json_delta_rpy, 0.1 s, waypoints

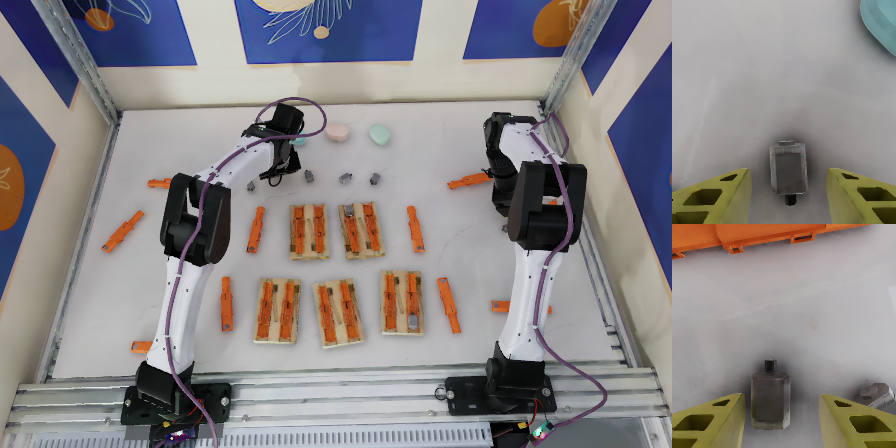R 414 -420 22, -13 -40 -91, -96 28 1, 36. L 545 138 27, 48 12 -87, 26 -97 1, 35. Camera -178 -4 954, 51 0 -86, -3 -100 -2

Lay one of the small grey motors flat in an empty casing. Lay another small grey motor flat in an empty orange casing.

{"right": {"position": {"x": 5.7, "y": -0.8, "z": -6.0}, "rotation": {"roll": -0.2, "pitch": -1.0, "yaw": 0.4}}, "left": {"position": {"x": 1.8, "y": 0.0, "z": -12.9}, "rotation": {"roll": 0.2, "pitch": 0.0, "yaw": 0.0}, "grip": 0.39}}
